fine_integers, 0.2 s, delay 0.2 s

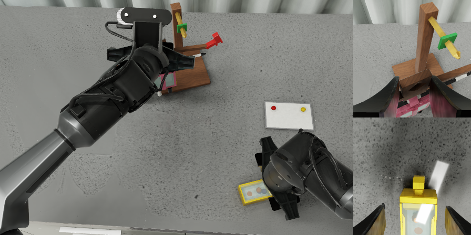R 205 -159 50, 12 -2 -99, -95 -28 -11, 57. L 412 78 208, 78 -6 -63, -8 -100 0, 29. Camera -1 -5 715, 46 7 -88, 6 -100 -4
20520,-15903,5044,-24639,18500,-1696,5718,41236,7830,20756,28019,-1170,13444,2930

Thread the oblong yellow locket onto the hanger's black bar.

20363,-15975,2881,-25365,18781,-1412,5638,41224,7855,20737,28037,-1163,13434,0
